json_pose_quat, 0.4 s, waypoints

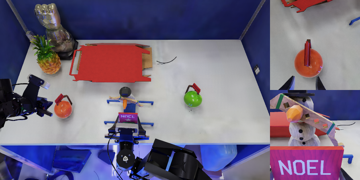R 333 -1 83, 99 -11 0, -11 -99 0, 75. L 385 297 175, 54 -36 -76, -54 -84 2, 25. Camera 4 -4 846, 52 -4 -85, -7 -100 0
{"right": {"position": [0.333, -0.001, 0.083], "rotation": [0.039, 0.707, -0.038, 0.705], "gripper": 0.075}, "left": {"position": [0.385, 0.297, 0.175], "rotation": [0.105, 0.901, -0.261, 0.330], "gripper": 0.025}}

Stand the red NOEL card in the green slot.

{"right": {"position": [0.334, -0.002, 0.081], "rotation": [0.040, 0.710, -0.040, 0.702], "gripper": 0.089}, "left": {"position": [0.385, 0.297, 0.174], "rotation": [0.104, 0.901, -0.262, 0.330], "gripper": 0.026}}
